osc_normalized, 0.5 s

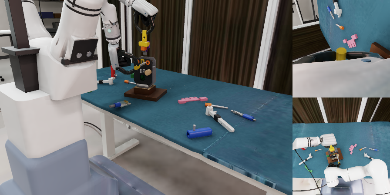R 343 -5 167, 49 -74 -47, -12 47 -87, 15, tips -8 100 115, -25 113 146, -24 69 86, -40 74 73, -55 78 62. L 456 55 295, -2 3 -100, 29 -96 -3, 17, tips -13 97 116, 3 116 149, 10 72 83, 28 75 80, 45 79 71. Camera -314 -648 377, 70 63 -35, 67 -74 0

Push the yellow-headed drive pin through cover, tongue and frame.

[-0.020, 0.092, 0.017, 0.007, 0.030, 0.038, 1.00, 0.000, 0.000, 0.000, 0.000, 0.000, 0.000, 0.000, 0.000, 0.000, 0.000, 0.000, 0.000, 0.000, 0.000, 0.000, 0.000, 0.000, 0.000, 0.000, 0.000, 0.000, 1.00, 0.000, 0.000, 0.000, 0.000, 0.000, 0.000, 0.000, 0.000, 0.000, 0.000, 0.000, 0.000, 0.000, 0.000, 0.000]
